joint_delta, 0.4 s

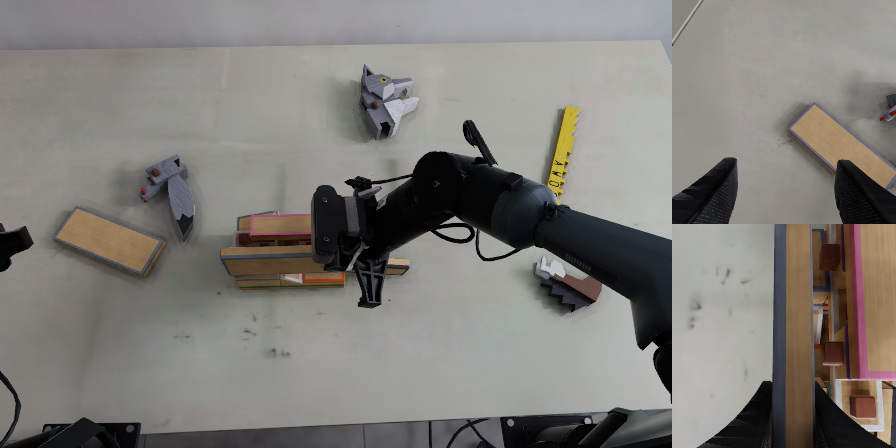R joints 36 99 -59 37 44 -80, 243 -17 123, 0 50 -86, 100 2 1, 16. L joints 18 49 -35 4 40 -4, 224 384 225, 64 25 -73, 34 -94 -2, 55. Camera 4 0 717, 44 -3 -90, -2 -100 2

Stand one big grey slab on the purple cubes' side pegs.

R492503491503507493484 L500500500500500500501
